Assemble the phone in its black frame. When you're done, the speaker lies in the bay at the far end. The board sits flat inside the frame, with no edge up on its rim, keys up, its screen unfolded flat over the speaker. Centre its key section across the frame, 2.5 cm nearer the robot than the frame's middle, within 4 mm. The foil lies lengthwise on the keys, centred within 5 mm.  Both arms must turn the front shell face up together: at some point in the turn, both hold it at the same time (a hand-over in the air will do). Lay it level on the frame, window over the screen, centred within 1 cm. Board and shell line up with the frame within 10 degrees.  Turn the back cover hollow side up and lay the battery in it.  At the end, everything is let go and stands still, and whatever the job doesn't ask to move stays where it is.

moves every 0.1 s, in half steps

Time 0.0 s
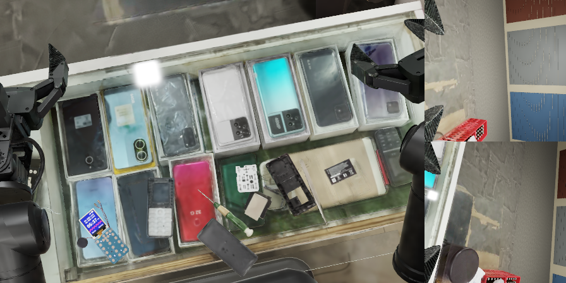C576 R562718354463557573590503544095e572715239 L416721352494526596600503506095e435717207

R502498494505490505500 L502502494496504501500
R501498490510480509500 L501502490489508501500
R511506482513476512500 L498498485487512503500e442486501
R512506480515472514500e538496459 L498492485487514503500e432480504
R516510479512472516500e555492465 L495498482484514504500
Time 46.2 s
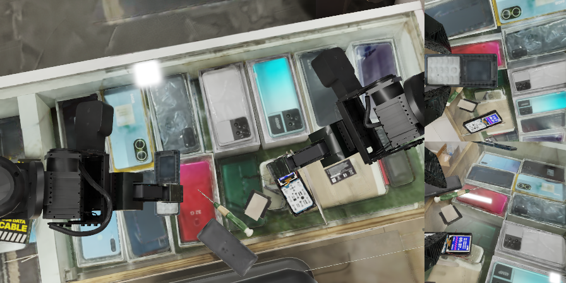C576 R526739298449585486575552541064e620647273 L478743286547588510588453496049e383652239

R482476528491504535500 L508476523507498467490
R482476528491504535500 L508476523507498467490
R483478526491504535500e499520498 L508474523505498466490
R481478526491504535500e496524501 L508476523505498466490
R480480521489504534500 L508476523507498467490
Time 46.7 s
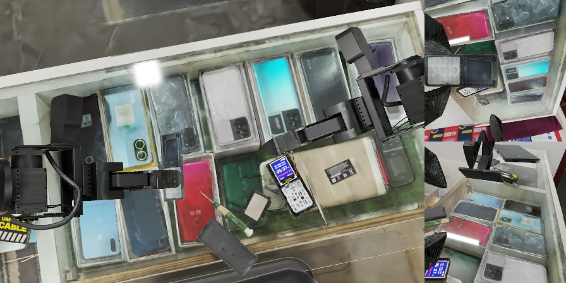C576 R519731305421559480551580532064e620650273 L482735293575565515566425493049e380654232

R480480521489502534500 L508478523507498467490
R479480525491502535500 L508478523506498464490
R477480525491504535500 L509478521505498466490
R477480523489502534500 L511478522505498466490e506530500
R475480522489502534500 L513476522507498465490e510534503
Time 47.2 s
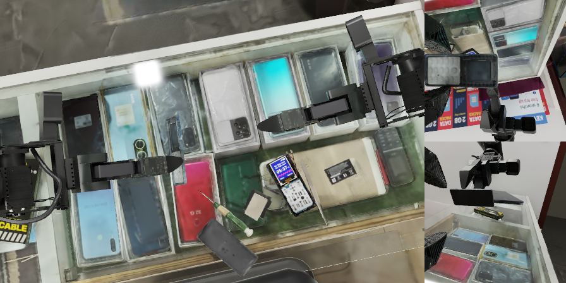C576 R514725311407531478525594524064e616655276 L484729298590539519542410489049e381659231

R473480524491502535500 L511478522505498466490
R458482518491502535500 L513478522505500466490
R445484512492502531500 L513478522506500469490
R458492503493500519500 L508490515503498480490
R466498497496500507500 L506494510501498488490
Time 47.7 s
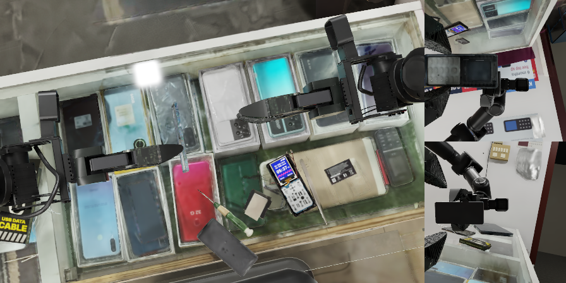C576 R504720315402502478499599517064e607664282 L486723302597511521515402485049e384665234

R466498497e490520499 L506490510503500488490
R465498493e490520499 L506490508503500490490
R471498492 L506492508502500492490
R477498494499500504500 L504492507502500492490
R480498497 L505494505502500494490
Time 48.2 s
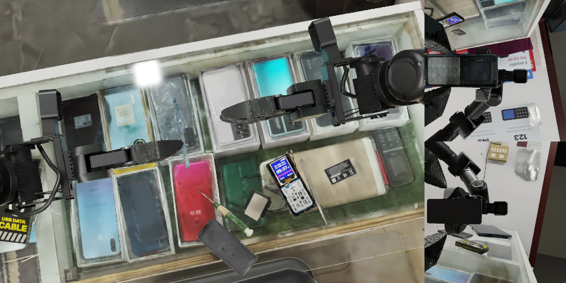C576 R497720314402501479497599516064e605667282 L487722304598504521507402484049e385667236

R483500495 L505494505502500494490
R486498496 L505494505
R486498496 L505494505501500496490
R484498498 L503494505502500494490
R488498499 L503494503
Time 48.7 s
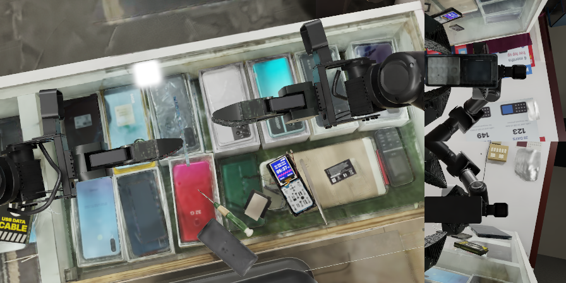C576 R494720313402501479497599516064e604668283 L487721304598500521503401483049e386668237

R494498498 L503496503
L503496503
L503496503
L503496503
L502498501
L502498501
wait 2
R480498497
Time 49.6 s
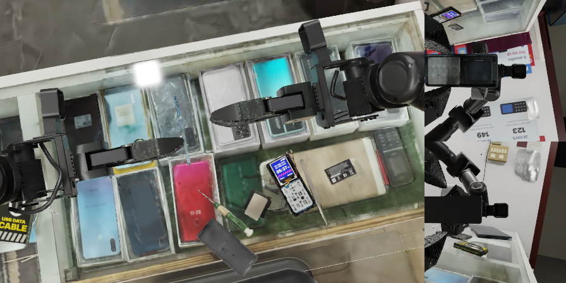C576 R493720313402500479497599516064e604668283 L488721305598499521503402483049e386669237

R466498495
R463496490
R475498493
R481498495
R482500497498500501500
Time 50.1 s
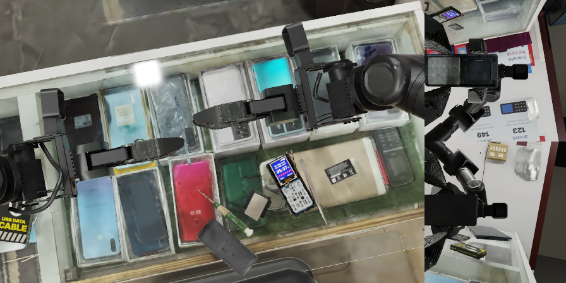C576 R486719312402500479497599516064e601670284 L488721305598499521503402483049e386669237

R485500496
R486502496
R488500499
R486498496
R486498496
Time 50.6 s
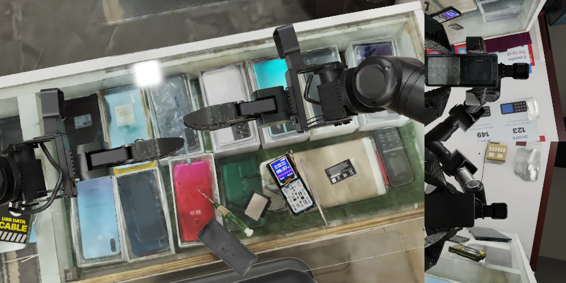C576 R482719311402500479496599515064e599671285 L488721305598499521503402483049e386669237

R492500498
hold
hold
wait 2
R503502503
R505502503
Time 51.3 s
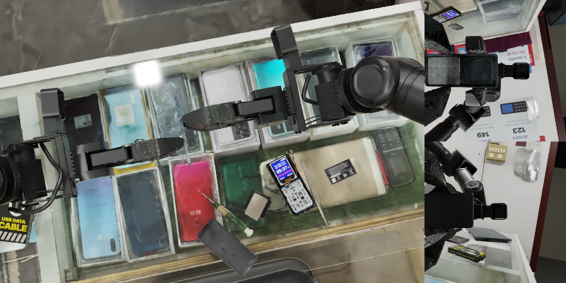C576 R482719312402499479496599515064e599671285 L488721305598499521503402483049e386669237

R504502501
hold
hold
hold
R502500499500500500473
R502500499500500500473
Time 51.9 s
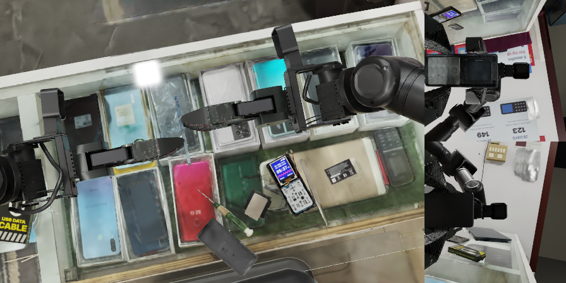C576 R482719312402499479496599515060e599671285 L488721305598499521503402483049e386669237

R500500500500500500479
R500500500500500500490
R500500500500500500490
R500500500500500500490
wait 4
L500500500500500500514
L500500500500500500511
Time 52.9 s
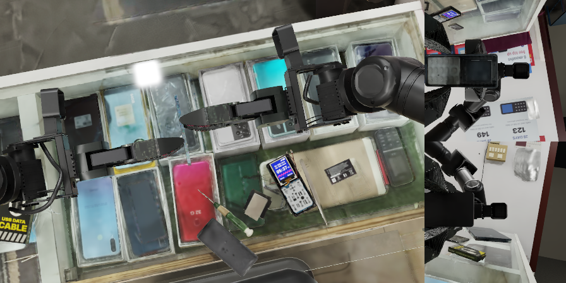C576 R482719312402500479496599515049e599671285 L488721305598499521503402483053e386669237

L500500500500500500508
hold
hold
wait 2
R523504500502500494490 L471500494
R544510499503500488490 L442502486499498502500
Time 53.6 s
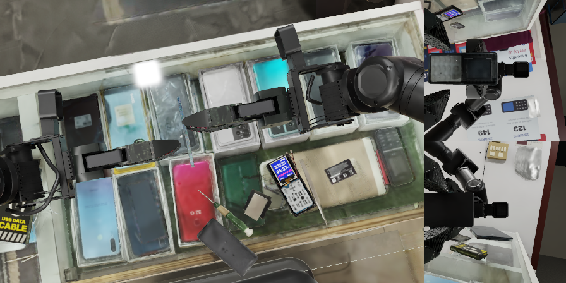C576 R485720311402502479499599515049e601670284 L485720303598499521502402483058e385668235

R542508505503500488490 L441506490
R531514494505498481490 L461510477490494514500
R526524482510498470490 L469518461481492524500
R529522479511498466490 L483516454479490525500
R528520481509498465490 L505516458478490527500
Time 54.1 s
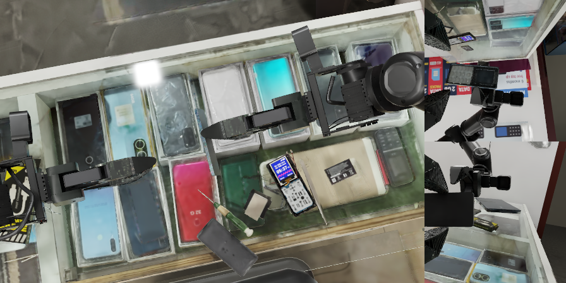C576 R493726308406528478523595522049e608663281 L477726296594520527521402498058e379661224

R528520481509498465490 L516516457476490527500
R527520478511498466490 L515514459479490525500
R527522478511496466490 L516514457479490525500
R527522478509496465490 L516514457479490525500
R524520480511498466490e511492491 L515516459479490525500
